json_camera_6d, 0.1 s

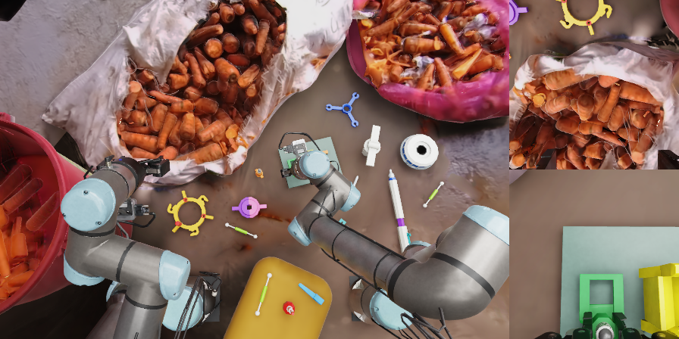R 149 5 1267, -4 7 100, 97 -23 6, 21. L -271 -24 871, -1 -28 96, -100 1 0, 88. Camera 1265, 0 -24 -97
{"right": {"position": [0.149, 0.005, 1.267], "rotation": [-0.234, -0.971, 0.057, 0.971, -0.231, 0.058], "gripper": 0.021}, "left": {"position": [-0.271, -0.024, 0.871], "rotation": [0.013, 0.961, 0.276, -1.000, 0.014, -0.002], "gripper": 0.088}}

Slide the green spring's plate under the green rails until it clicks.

{"right": {"position": [0.150, 0.008, 1.265], "rotation": [-0.233, -0.972, 0.020, 0.971, -0.231, 0.057], "gripper": 0.000}, "left": {"position": [-0.271, -0.024, 0.871], "rotation": [0.013, 0.961, 0.276, -1.000, 0.014, -0.002], "gripper": 0.088}}
